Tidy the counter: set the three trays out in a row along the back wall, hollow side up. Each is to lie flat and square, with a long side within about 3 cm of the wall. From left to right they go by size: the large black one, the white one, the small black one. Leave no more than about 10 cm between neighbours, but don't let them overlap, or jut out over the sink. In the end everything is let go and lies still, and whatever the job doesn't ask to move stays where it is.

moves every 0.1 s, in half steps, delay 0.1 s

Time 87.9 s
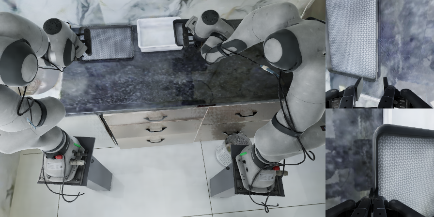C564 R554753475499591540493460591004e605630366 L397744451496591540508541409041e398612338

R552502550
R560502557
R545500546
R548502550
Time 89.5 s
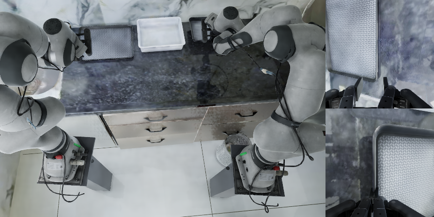C564 R580771498497592539495461592004e615646383 L397744451496591540508541409041e398612338

R498534522506496498496
R499530518506496496496
R499522516506496496496
R499522514
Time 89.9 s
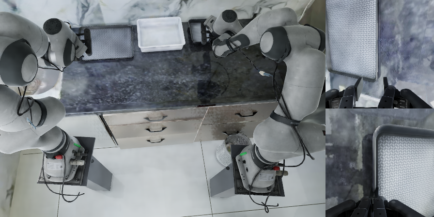C564 R580776500496592539494461592004e615651386 L397744451496591540508541409041e398612338

R499518512
R501514512
R501514510
R501512510
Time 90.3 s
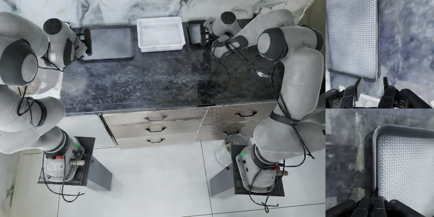C564 R580779500496592539493461592004e614653387 L397744451496591540508541409041e398612338

R501512510
R499510508
R499510508
R500512506
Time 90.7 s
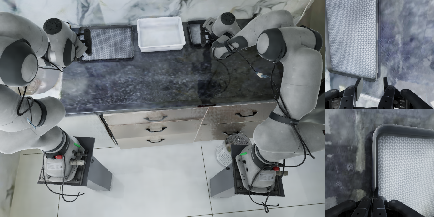C564 R580780501496592540493460591003e614654387 L397744451496591540508541409041e398612338

R500514504
R500514504
R502514502
R502512502
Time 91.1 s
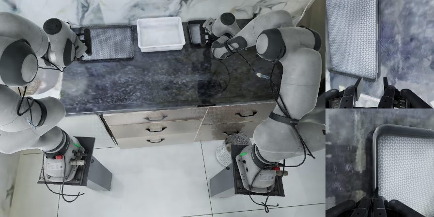C564 R580781502496592540492460591003e613655388 L397744451496591540508541409041e398612338

R502512502
R502510500
R502510500
R502510500
R500508500
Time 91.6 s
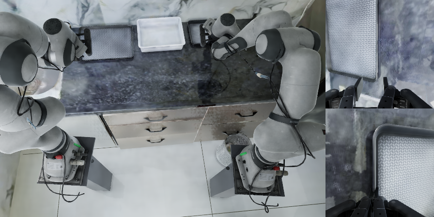C564 R580781502496591541492459591003e613655388 L397744451496591540508541409041e398612338

R500504500
hold
hold
hold
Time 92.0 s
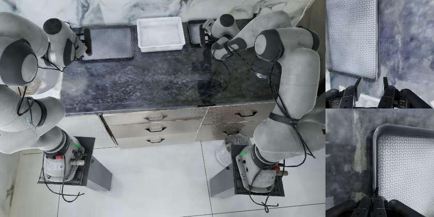C564 R580782502497591541492459591003e613656388 L397744451496591540508541409041e398612338

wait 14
R500494498498500500537
R500486498498500500537
R501462486498500500535
R502442470498500500526
